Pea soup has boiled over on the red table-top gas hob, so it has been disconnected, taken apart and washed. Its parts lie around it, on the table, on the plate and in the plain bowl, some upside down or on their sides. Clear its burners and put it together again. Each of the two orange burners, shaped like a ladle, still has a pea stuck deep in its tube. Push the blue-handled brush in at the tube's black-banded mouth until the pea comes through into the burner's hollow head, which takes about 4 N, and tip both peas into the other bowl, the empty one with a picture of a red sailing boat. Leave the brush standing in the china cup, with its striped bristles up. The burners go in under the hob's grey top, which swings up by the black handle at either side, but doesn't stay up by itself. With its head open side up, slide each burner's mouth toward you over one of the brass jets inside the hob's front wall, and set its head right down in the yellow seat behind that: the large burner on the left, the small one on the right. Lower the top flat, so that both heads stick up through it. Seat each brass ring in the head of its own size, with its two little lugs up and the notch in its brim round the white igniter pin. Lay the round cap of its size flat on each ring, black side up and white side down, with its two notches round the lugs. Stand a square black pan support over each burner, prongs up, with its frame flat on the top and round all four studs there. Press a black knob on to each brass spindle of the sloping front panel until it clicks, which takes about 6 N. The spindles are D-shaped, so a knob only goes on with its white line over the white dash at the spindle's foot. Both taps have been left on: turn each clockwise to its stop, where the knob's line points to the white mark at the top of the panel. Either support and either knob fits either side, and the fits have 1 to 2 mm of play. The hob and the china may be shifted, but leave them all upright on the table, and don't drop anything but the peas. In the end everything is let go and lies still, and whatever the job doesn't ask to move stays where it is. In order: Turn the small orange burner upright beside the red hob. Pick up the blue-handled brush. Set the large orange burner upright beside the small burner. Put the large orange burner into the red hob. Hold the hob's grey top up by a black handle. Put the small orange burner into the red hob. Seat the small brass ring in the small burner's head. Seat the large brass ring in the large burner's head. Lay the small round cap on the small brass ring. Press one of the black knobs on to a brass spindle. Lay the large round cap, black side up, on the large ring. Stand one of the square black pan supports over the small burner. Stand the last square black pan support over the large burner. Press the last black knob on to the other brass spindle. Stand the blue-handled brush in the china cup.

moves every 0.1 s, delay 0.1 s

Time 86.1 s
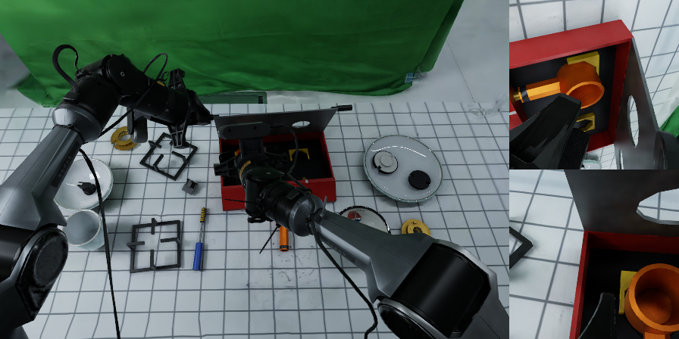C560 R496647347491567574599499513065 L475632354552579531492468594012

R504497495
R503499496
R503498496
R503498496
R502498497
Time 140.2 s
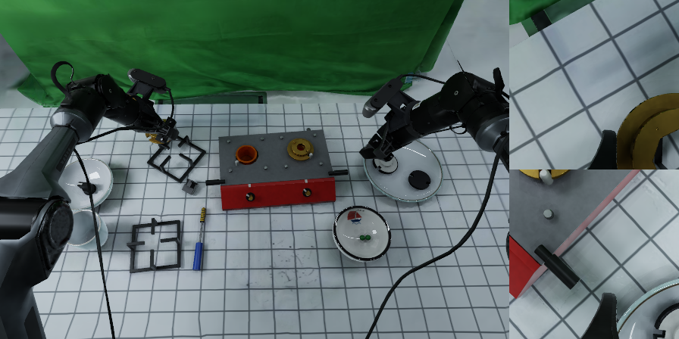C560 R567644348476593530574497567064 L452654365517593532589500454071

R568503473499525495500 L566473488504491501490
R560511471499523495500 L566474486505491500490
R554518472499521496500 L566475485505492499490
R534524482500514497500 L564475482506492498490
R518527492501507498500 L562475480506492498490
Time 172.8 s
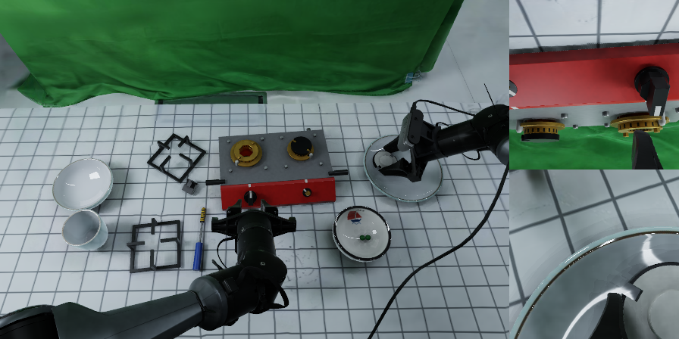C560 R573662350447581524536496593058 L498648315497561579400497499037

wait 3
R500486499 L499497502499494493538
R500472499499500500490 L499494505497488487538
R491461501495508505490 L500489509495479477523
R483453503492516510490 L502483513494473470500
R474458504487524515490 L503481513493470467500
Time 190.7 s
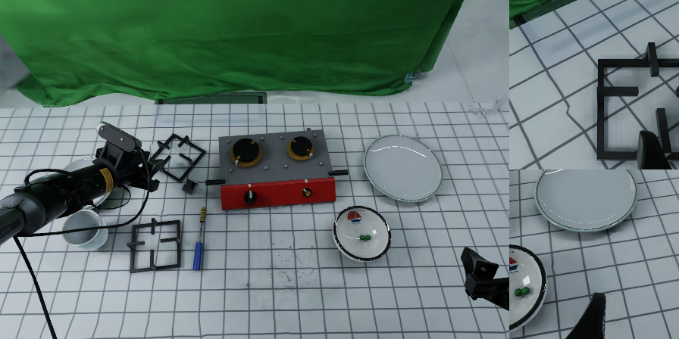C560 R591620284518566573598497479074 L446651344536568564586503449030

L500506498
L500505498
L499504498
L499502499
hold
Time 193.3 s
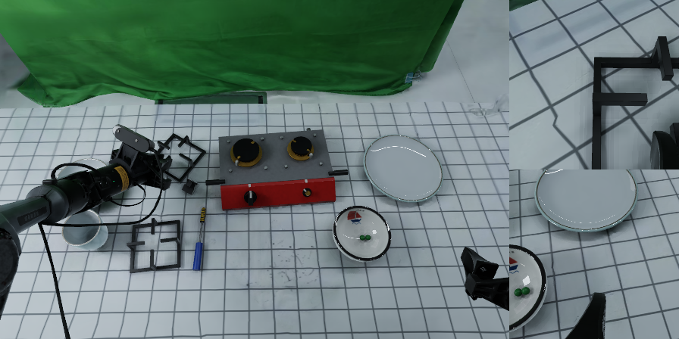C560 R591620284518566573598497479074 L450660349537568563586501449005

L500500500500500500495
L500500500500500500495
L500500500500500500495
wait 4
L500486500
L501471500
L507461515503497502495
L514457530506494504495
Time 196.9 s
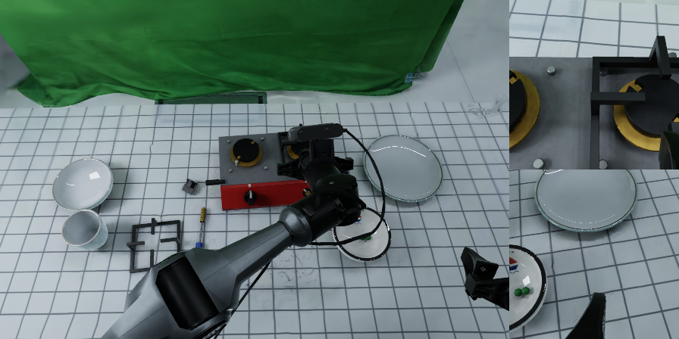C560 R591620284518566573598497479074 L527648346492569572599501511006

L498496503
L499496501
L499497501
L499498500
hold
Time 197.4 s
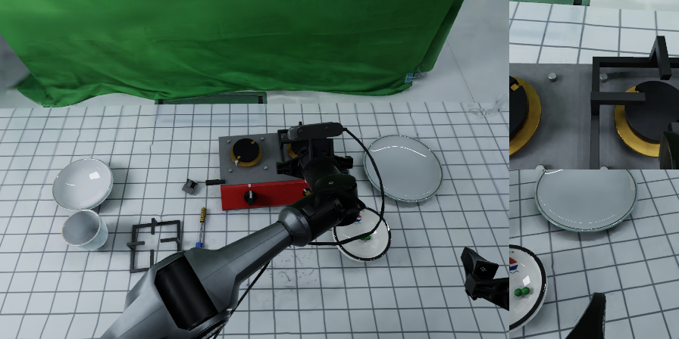C560 R591620284518566573598497479074 L526646346492568573599500511006

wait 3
L500501501
L499502502
L499505501
L499508501
L499509500
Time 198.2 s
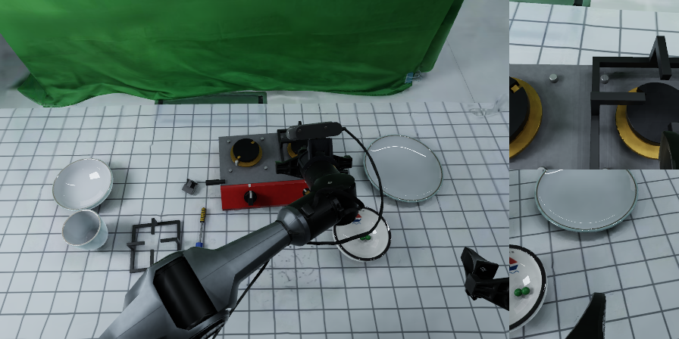C560 R591620284518566573598497479074 L526647347492568573599500511006

L500509501
L500507500
L500506500
L500506500
L500505500
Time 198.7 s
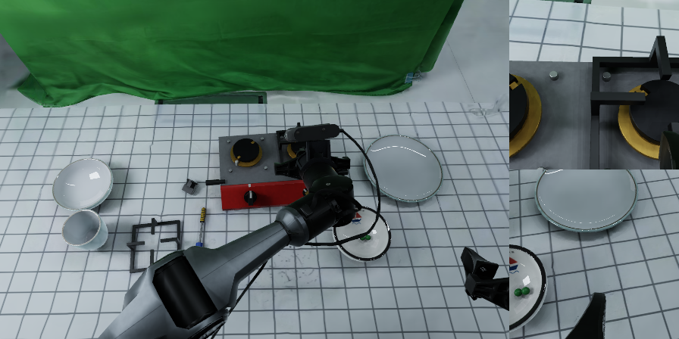C560 R591620284518566573598497479074 L526648347492568573599500511006

L500505500
L500505500
L500505500
L500503500
L500502500
L500502500
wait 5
L500499500
L501497499
L501497499
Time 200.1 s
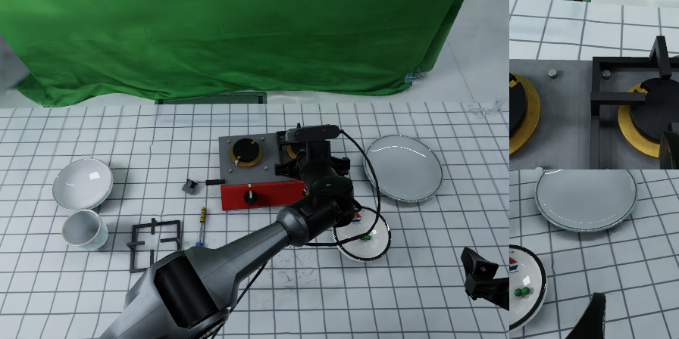C560 R591620284518566573598497479074 L526649347492568573599500511006

L502497498
L501498499
hold
L501500499
L501502499
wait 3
L500502499
hold
hold
L500498499
L500495499
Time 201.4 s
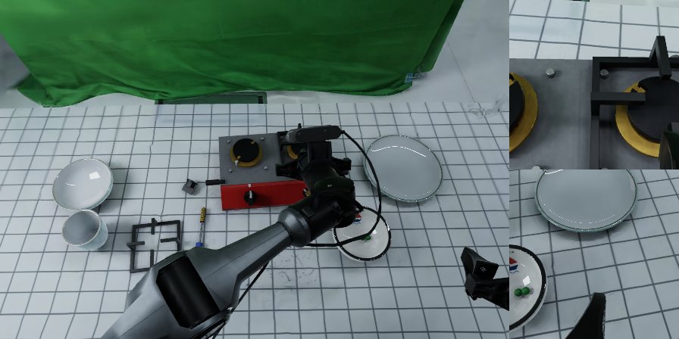C560 R591620284518566573598497479074 L526649347492568573599500511006

L499495498
L500495498
L500496498
L500497498500501500495
L500499498
L501499499
L500498499
L500498499
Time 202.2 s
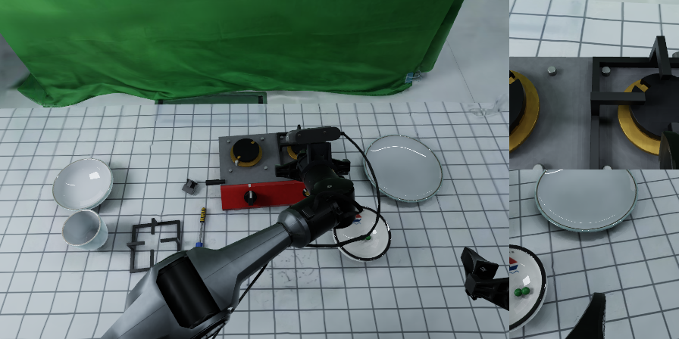C560 R591620284518566573598497479074 L526650347491568573599501511006

L500498499
L500498499
L500498499
L500498499
L500498499
L500498499
L500498499
hold
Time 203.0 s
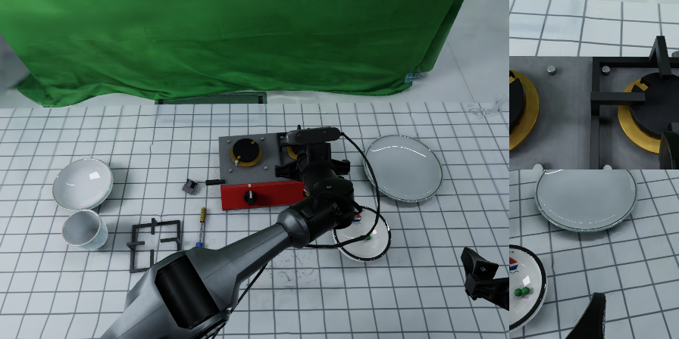C560 R591620284518566573598497479074 L526650346492568573599501510006

hold
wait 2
L501499500500500500525
L501499500500500500525
L501497500500500500517
L501497499
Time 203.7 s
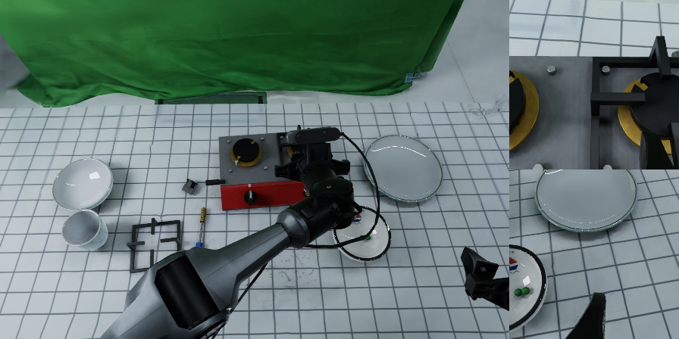C560 R591620284518566573598497479074 L526650346492568573599501510029

L501487491
L501477483
L501473478
L501474477
L500485485
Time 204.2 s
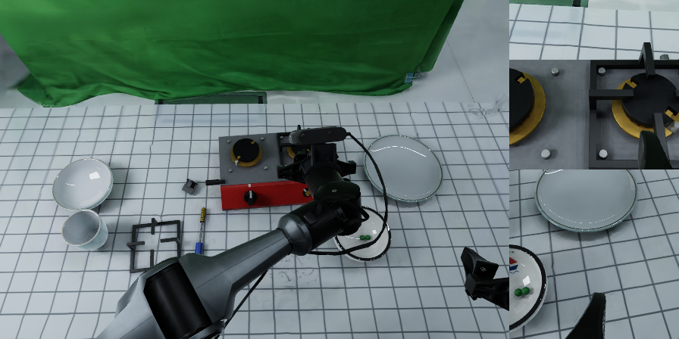C560 R591620284518566573598497479074 L527641340493567574600500509030

L499495492
L498501498
L497503499
L498502499
L498502499
L498501500
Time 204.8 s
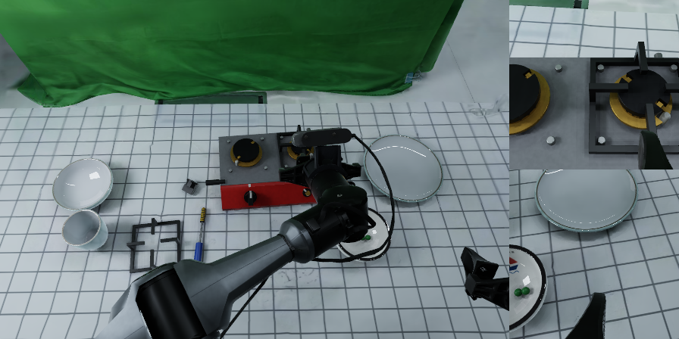C560 R591620284518566573598497479074 L527640339492567573600501510030

hold
hold
hold
L484494498497500500500
L468487496495500501500
L450482490493500501500
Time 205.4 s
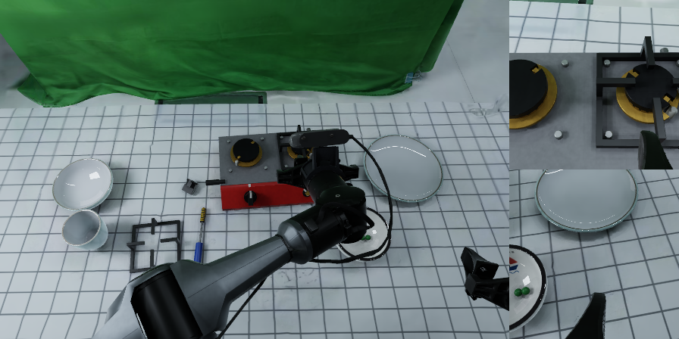C560 R591620284518566573598497479074 L523639336490570571599503510030

L438479487492500500500
L434483480491501499500
L434488474491501499500
L436494469491501499500
L438499465492501499500
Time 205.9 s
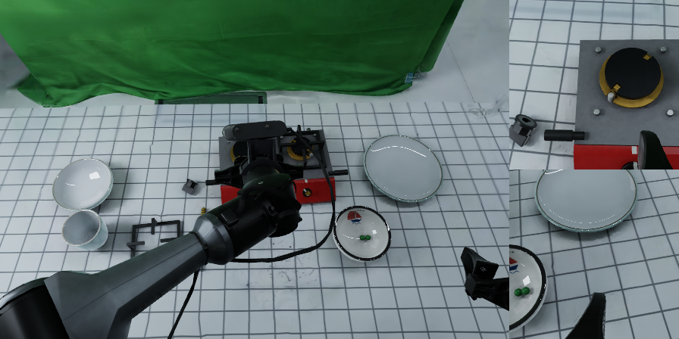C560 R591620284518566573598497479074 L493631327488578561599506512030

L440504461492500498500
L442508459493500498500
L444512456493500497500
L446516455493500497500
L450521453494500497500
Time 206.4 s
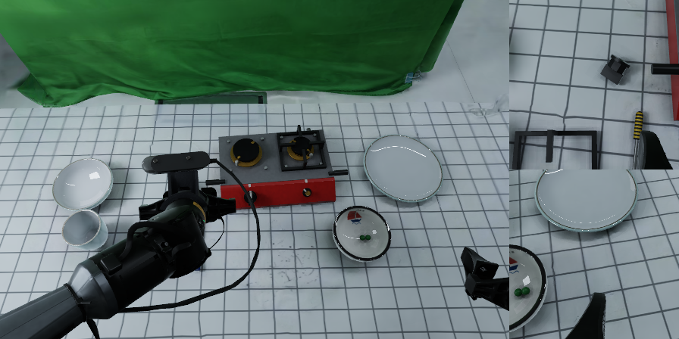C560 R591620284518566573598497479074 L467634308489585551599505512030

L452524452494499496500
L459532456495499496500
L465538460496499497500
L480538475497500497500
L492534489
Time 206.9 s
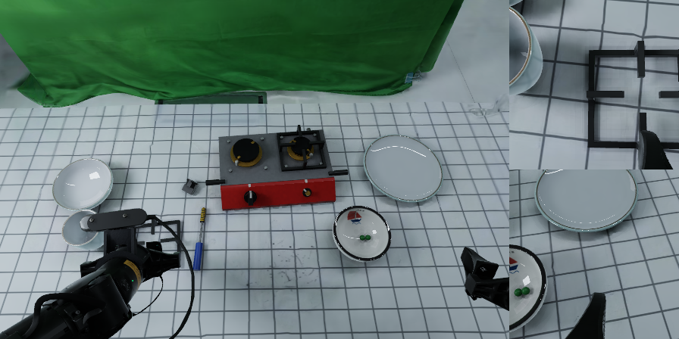C560 R591620284518566573598497479074 L449648289490590543599504514030

L500519500
L503509503
L502504503
L502503502
L501503502
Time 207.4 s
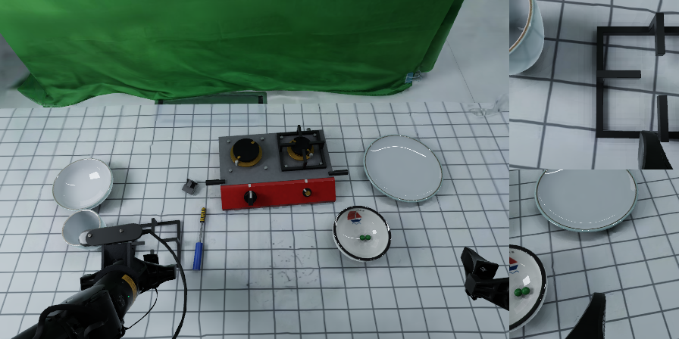C560 R591620284518566573598497479074 L449651289492589545599502513030

L501504501
L501503501
hold
hold
hold
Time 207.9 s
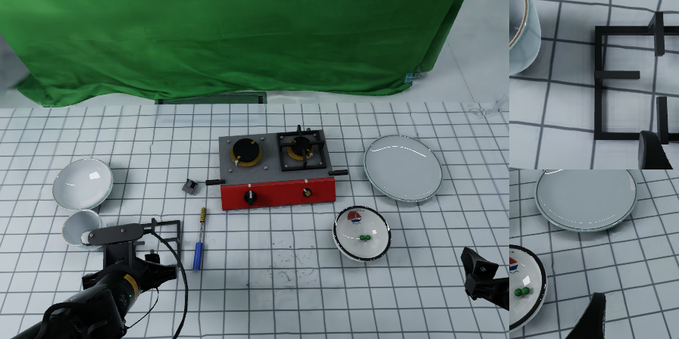C560 R591620284518566573598497479074 L449652289493589544599502513030

hold
L500510506
L500521512
L500524513
L501522512
L501513508
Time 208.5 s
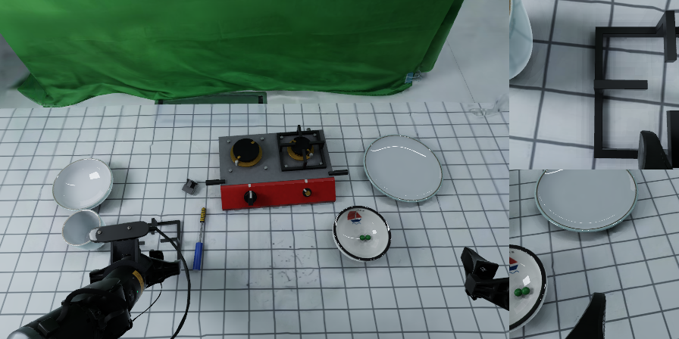C560 R591620284518566573598497479074 L449659293492589544599502513030

L501506504
hold
hold
hold
hold
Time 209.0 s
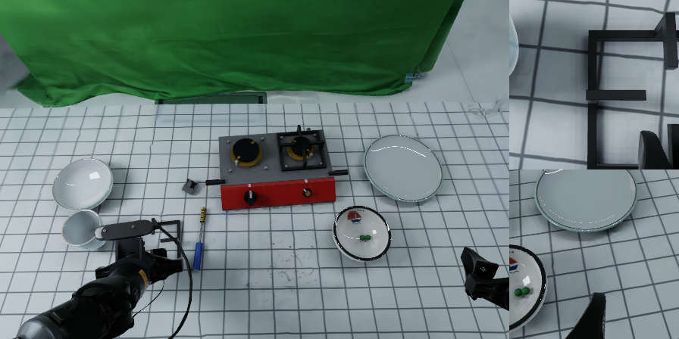C560 R591620284518566573598497479074 L449661294493589545599501513030

L499500500500500500470
L499500500500500500470
L500500500500500500485
L500499500500500500495
L500499500500500500495
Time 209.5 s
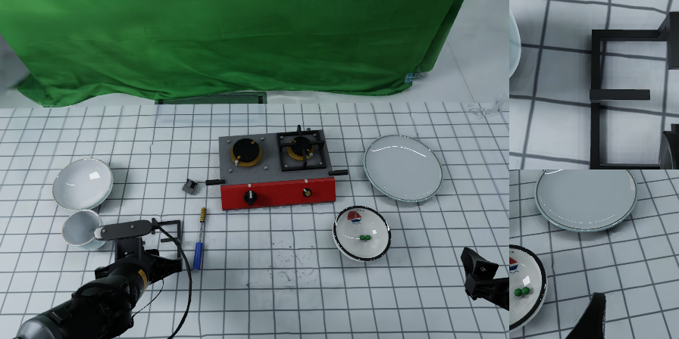C560 R591620284518566573598497479074 L449661294493589545599501513005

L500500500500500500495
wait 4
L500486500
L501472500
L508461512
L515456523502500500495
L526460538
L534464547502500501495
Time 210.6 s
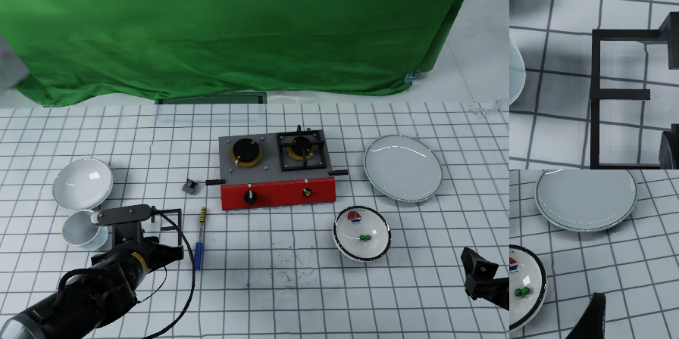C560 R591620284518566573598497479074 L453648300493589545599501513005

L540471551
L543474552501500501495
L546478551
L548481550
L550485549500501499495
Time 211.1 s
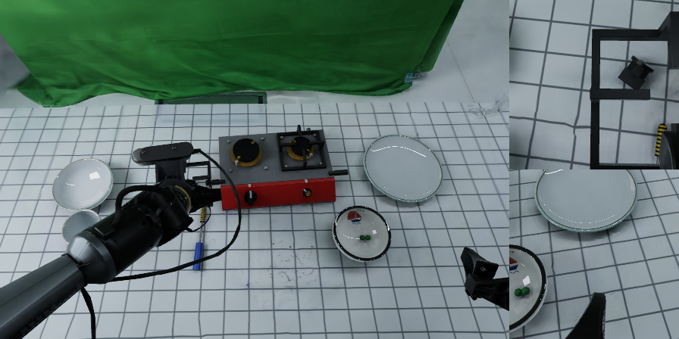C560 R591620284518566573598497479074 L470639322491588546599503514005

L552488547
L553494543499502499495
L553499539499503499495
L542510528499503499495
L531518518
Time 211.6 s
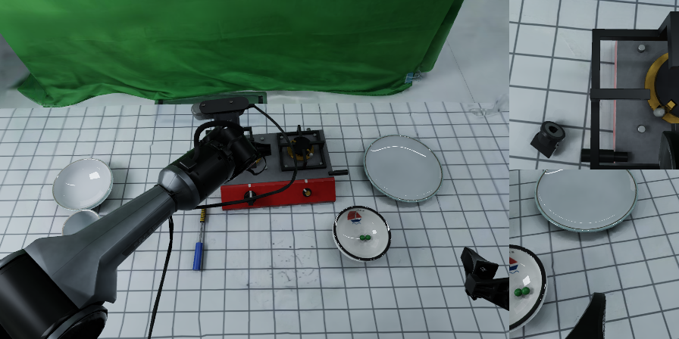C560 R591620284518566573598497479074 L491640341493589545599502511006

L517522509
L510522504
L507511503
L506503502
L504498502
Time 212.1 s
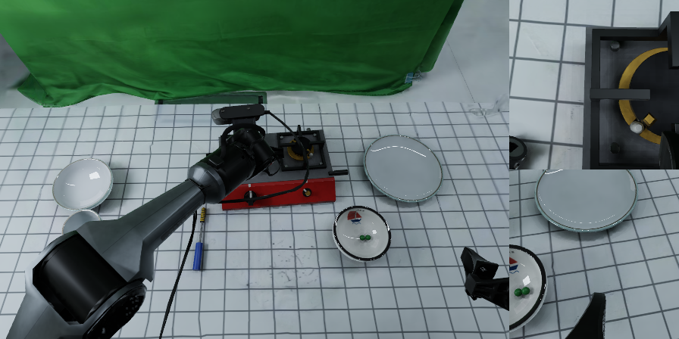C560 R591620284518566573598497479074 L494649343493590543599503511006

L504496502
L504496501
L504496501
L503497501
L502497501
L501498501
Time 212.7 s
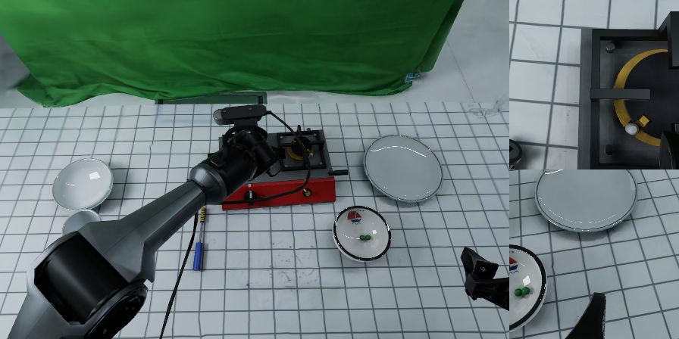C560 R591620284518566573598497479074 L495648343493589545599502511006

L501498500
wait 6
L500500501
L500501501500500499495
L500503501
L500505502
L499508501
L498511500
L497511500
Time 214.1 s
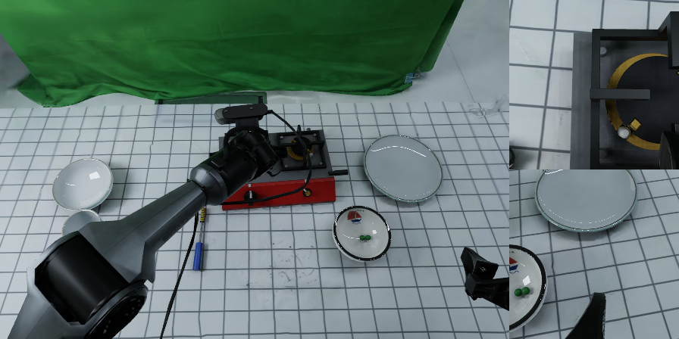C560 R591620284518566573598497479074 L496648344495589546599500510006

L496509500
L496508500
L496507500
L496507500
L496507500
L496506500
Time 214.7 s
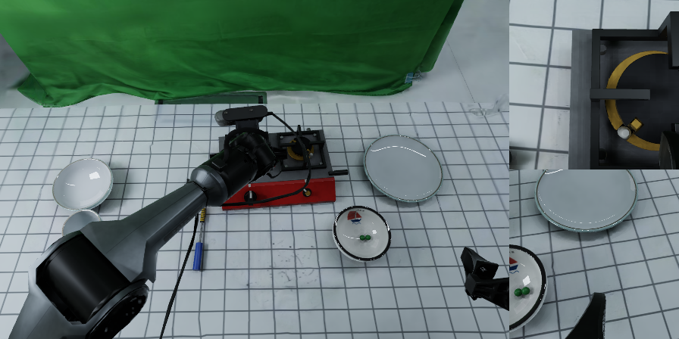C560 R591620284518566573598497479074 L496650343495589545599500510006

L498504500
L499503500
L499502500
L499502500
L499502500
L499502500
L499502500
L499502500
L499502500
hold
L501497499
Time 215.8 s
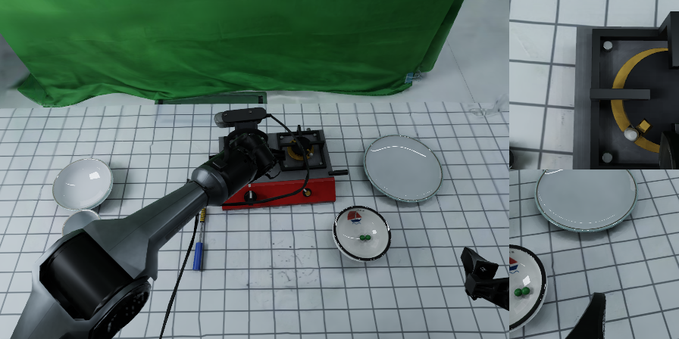C560 R591620284518566573598497479074 L495651344494589545599501510005

L501497499
L501498499500500500525
L500498500500500500525
L500497500500500500517
L500496499
L501485494
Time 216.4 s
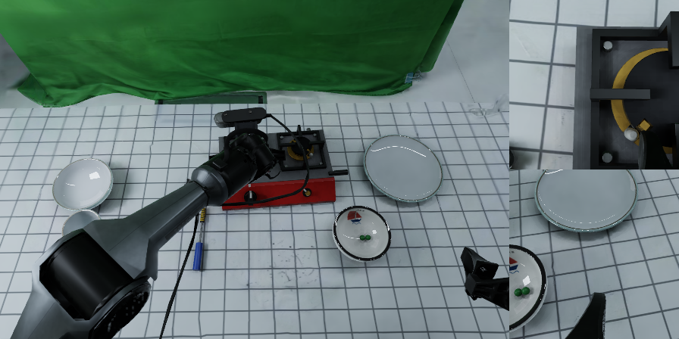C560 R591620284518566573598497479074 L495651344494589545599502511029

L501473489
L503465486
L505463485
L506474489
L506484494
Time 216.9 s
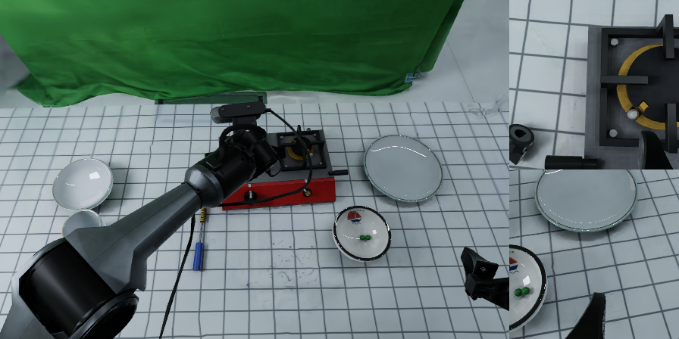C560 R591620284518566573598497479074 L494642340493589544599503511029

L505491498
L505494499
L505493499
L505494499
L504495499
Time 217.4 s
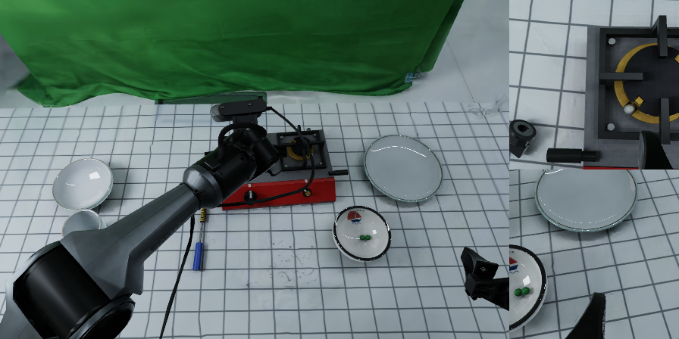C560 R591620284518566573598497479074 L495641339493589544599502511029

L503496499
L501497500
hold
hold
hold
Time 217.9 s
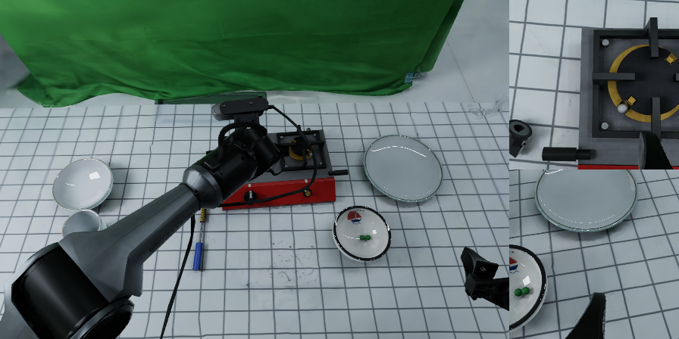C560 R591620284518566573598497479074 L496640339494589545599501511029

hold
L487506500496507501517
L475511499493513503517
L461517498490520503507
L454520497489524503500
L453518495492526501500
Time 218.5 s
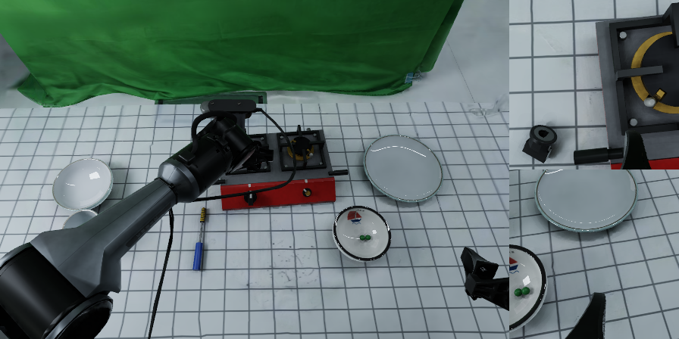C560 R591620284518566573598497479074 L485643338499593536600504491046

L455516493495526499500
L459514494499523498500
L463513495501520498500
L467516495503516498500
L469520495504514498500
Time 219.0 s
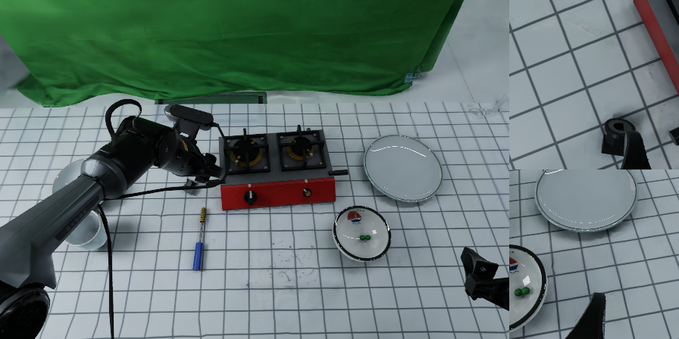C560 R591620284518566573598497479074 L468648335512595530592501461046

L479526497503510499500
L488530499502505500500
L495522501
L497516500
L497510500
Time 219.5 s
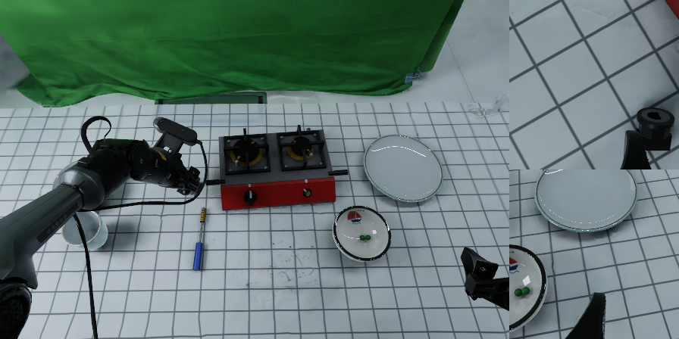C560 R591620284518566573598497479074 L464654334516593532588501452046

L497508499
L497508499
L497509499
L498507499
L499505499
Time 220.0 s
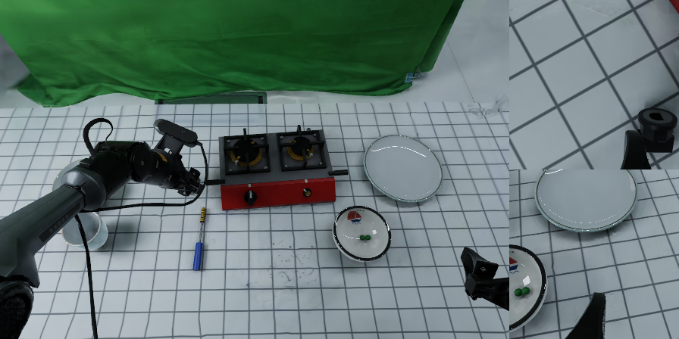C560 R591620284518566573598497479074 L464656334516594531588501453046

L499502500
hold
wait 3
L503512503500501500495
L505524507500501500495
L506528509
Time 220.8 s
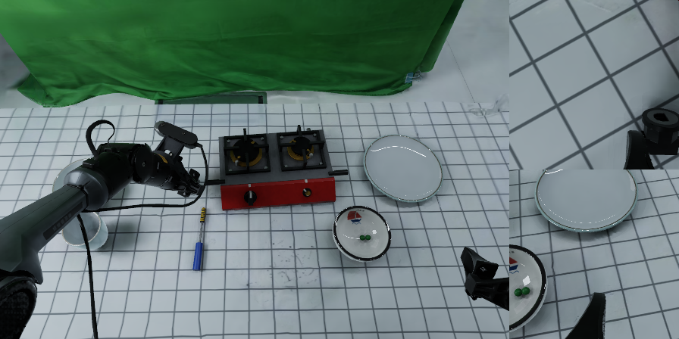C560 R591620284518566573598497479074 L464660335516594531588501453041

L505525508
L504514505
L504504503
L503499502
L503498501
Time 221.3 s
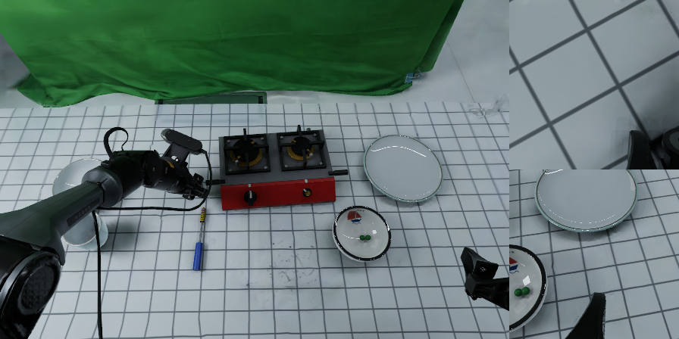C560 R591620284518566573598497479074 L464667336516594530588500453041

L503498501
L503498501
L503498501
L503498501
L502499501
L501499501
L500498501
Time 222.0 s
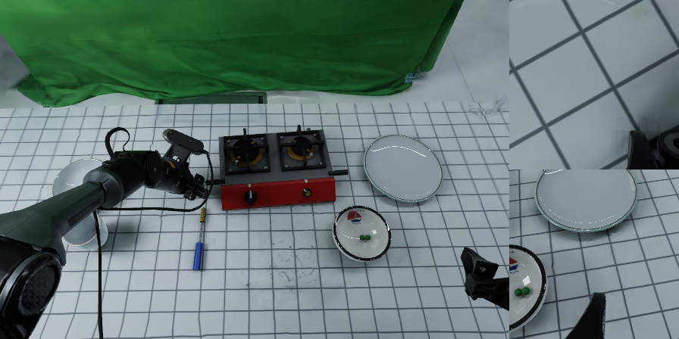C560 R591620284518566573598497479074 L465666336516594531588501452041

hold
hold
hold
L500499501500500500460
L500500501500500500460
L500500500500500500473
L500500499500500500474
L500501499500500500474
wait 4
R496496515503498501463 L499487499
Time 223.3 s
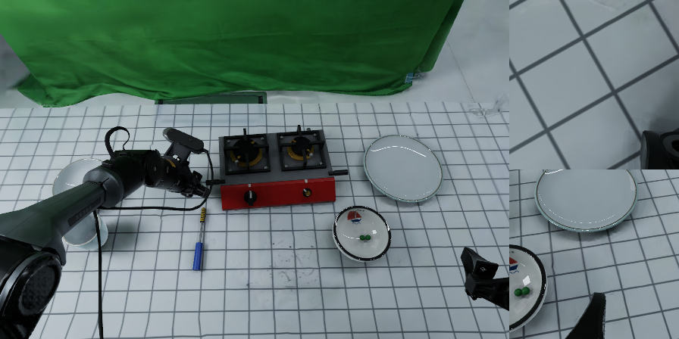C560 R591620284518566573598497479074 L465666337516594531588501452027

R491491531506496503463 L499474498
R481485549511494505478 L502457499501498498490
R474480560514493506500 L505446502503497495490
R463480562516492507500 L511437502506494489490
R457482560516491508500 L516432500508492484490
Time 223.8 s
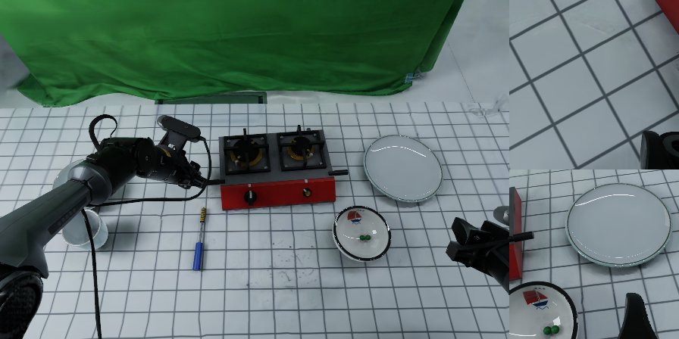C560 R582618302506559580599506488038 L467651337520592535589498454027

R449484554515490509500 L528437500503487475490
R444486549514489509500 L537445501497485468490
R438488541513489512500 L544457502491484464490
R434491536512489513500 L546464502487484463490
R430491528512488514500 L546467504485485463490
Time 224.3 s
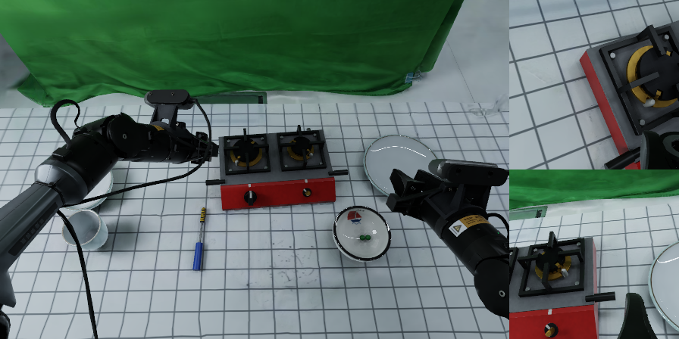C560 R559617321487547587598520504038 L481629339547578540588460474027

R427492522512487513500 L544471505483486462490
R426494514511486513500 L542473507481488463490
R425495508510486513500 L540473509480489463490
R429497508508487513500 L538478510479489464490
R433498510507489511500 L537484510478490464490
